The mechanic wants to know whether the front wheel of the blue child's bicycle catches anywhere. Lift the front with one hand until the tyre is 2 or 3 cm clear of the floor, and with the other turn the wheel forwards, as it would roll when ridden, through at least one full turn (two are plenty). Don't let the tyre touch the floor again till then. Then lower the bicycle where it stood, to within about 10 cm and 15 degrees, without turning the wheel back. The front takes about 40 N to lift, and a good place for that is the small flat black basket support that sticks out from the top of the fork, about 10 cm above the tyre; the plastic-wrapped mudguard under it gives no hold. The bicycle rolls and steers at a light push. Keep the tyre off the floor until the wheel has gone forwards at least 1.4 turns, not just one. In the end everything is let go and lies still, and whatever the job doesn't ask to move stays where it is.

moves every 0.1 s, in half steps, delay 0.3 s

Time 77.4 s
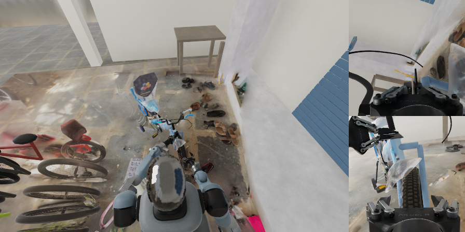C548 R522815414464533587593515533081e577768263 L504787452567513573512595473006e417766314

L509412516508502489495e490484521
L514416513510504490495e488484520
L519432507512504492495
L524444502512504492495
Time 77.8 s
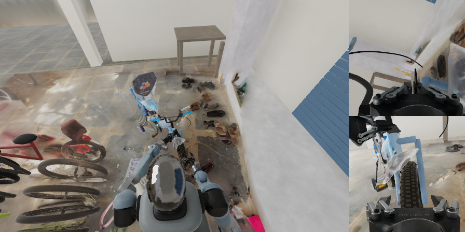C548 R522815414464533587593515533081e577768263 L502783455566514574513595470006e416765316

L524444502512504492495
L522448504510504492495
L519450505510502492495
L519450505510502492495
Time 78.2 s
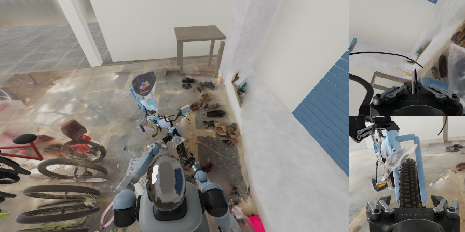C548 R522815414464533587593515533081e577768263 L502781455566514573513595470006e414763317

L519448505510502492495e498490514
L517448505510502492495e496490513
L517444507509502494495
L514440511510502492495
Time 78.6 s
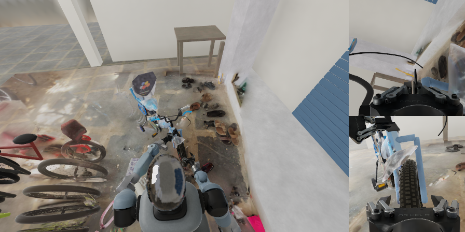C548 R522815414464533587593515533081e577768263 L502782455567513573513595471006e414763317

L512440510510502492495
L512440510510502492495
L512440510510502492495
L512440510510502492495
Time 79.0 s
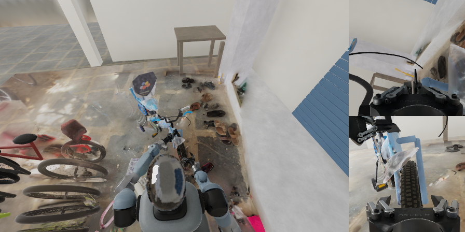C548 R522815414464533587593515533081e577768263 L503783455567514573513595470006e413763318

L500500500500500500495
hold
L502492502
L499480508
L500466510505500495493
L506462509505500495493
L508460510507500495493
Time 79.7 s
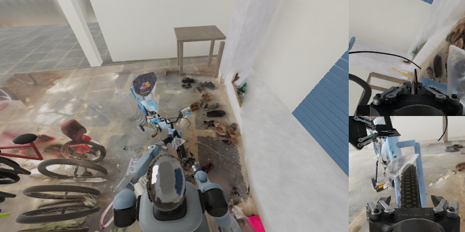C548 R522815414464533587593515533081e577768263 L502787454567517573511594468008e412763317

L508460510507500493493
L509458508507500493493
L509458508507500493493
L511458508507500493493
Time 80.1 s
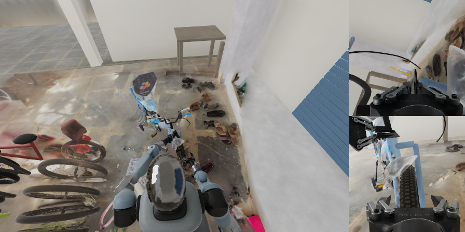C548 R522815414464533587593515533081e577768263 L501788454566517573511594468008e412763317

L510458510507500493493
L510458510507500493493
L510458510507500493493
L510448512507500493493
L512440512510502492493
L509430516508502491493
L505418517506502491493
L502412521506500491493
L502410523508500491492
L504414521508502489492
L505416519508502489492
L508424514508502491492
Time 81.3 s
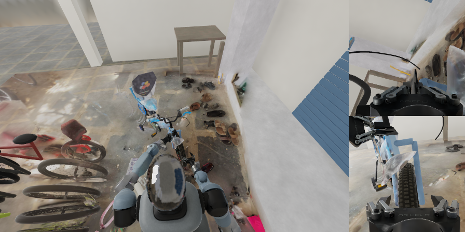C548 R522815414464533587593515533081e577768263 L500785455566518573512593466009e411762318

L510430512509502494493
L510442510509502494493
L510448510509500494493
L511450508509500494493e496490513
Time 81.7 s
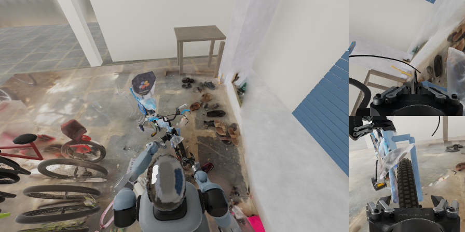C548 R522815414464533587593515533081e577768263 L499781456566518573513593465008e411761319

L511454508507502493493e496490513
L511460508507502493493
L510458510509502494493
L510458510507502493493
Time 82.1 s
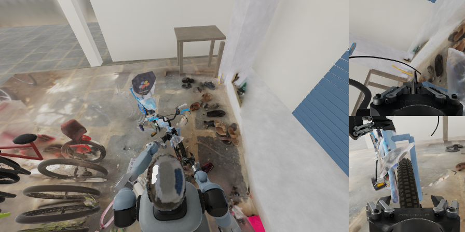C548 R522815414464533587593515533081e577768263 L499780457566518573514593465008e410761319

L510458510507500493493
L510456512507500493493
L510456512507500493493
L508458510507500495493
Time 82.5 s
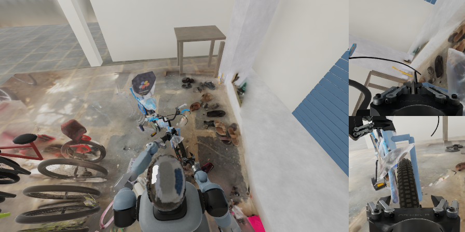C548 R522815414464533587593515533081e577769264 L499781456567517572514593466007e410760319

L508456510507500495493
L508456512507500493493
L508456510507500493493
L508456510507500493493
R487504526500496500500 L508460512507500493493
R476508555500490502500 L508462512507500493493
R476504557500490502500 L508464510507500495493
R478512555500490502486 L506464509507500495493
R468520555500488502486 L506464509507500495493
R474518552500492500489 L506462511507500495493
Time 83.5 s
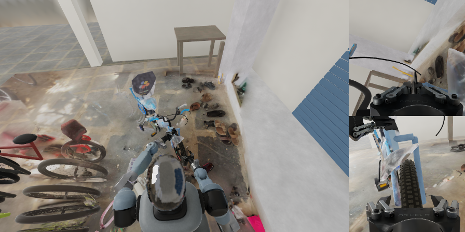C548 R519816420460533585592516537081e576770271 L500781456567517573514593466007e410760319

R485514526498496500472 L506462511507500493493
R491512504498498502475e507498516 L506462511507500493493
R505522474498496498486e524490490 L504462511505500495493
R515532450497492493500 L504462511505500495494
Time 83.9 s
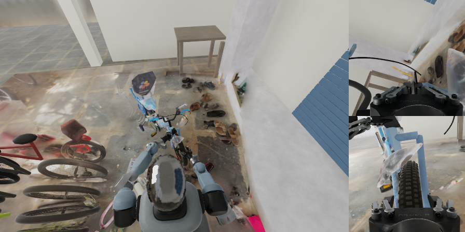C548 R515819430454533583589516543064e576772282 L500781456567517572514593466007e410760319

R522542433495492493500 L506462511505500495494
R515530452497494495500 L504460511507500495494
R511534461499494496506 L504460511507500495494e494490511
R511540461499494494500 L504460511507500495494e494490511
